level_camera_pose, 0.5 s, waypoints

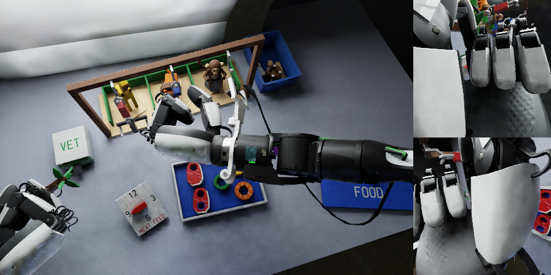R -49 468 270, -23 43 87, 97 0 26, 26, tips 23 100 80, 27 50 86, 23 74 8, 41 72 -2, 58 70 -13. L -310 486 103, -35 57 74, 92 5 40, 11, tips 34 -90 67, 36 -56 74, 15 -76 6, 30 -74 -6, 46 -72 -18. Camera 636, 0 93 37, 100 0 0
R488617318477543587597500526026t500500500i500500500m500500500r500500500l500500500 L423621276465557574592505540011t500500500i500500500m500500500r500500500l500500500

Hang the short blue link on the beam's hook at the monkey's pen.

R486619321476543587597500526032t500499500 L423621276465557574592505540000
